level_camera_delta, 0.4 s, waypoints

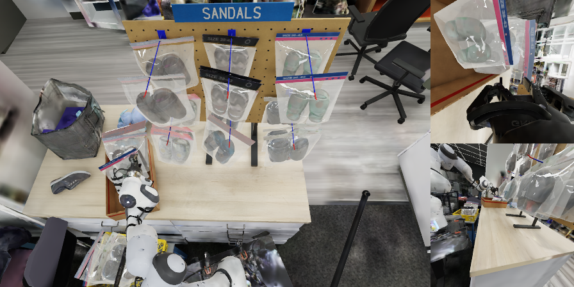R -499 1210 601, -19 53 82, -10 -85 53, 59. Camera 1447, -6 87 49, 100 6 0

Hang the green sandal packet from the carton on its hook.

R498518510501498499501
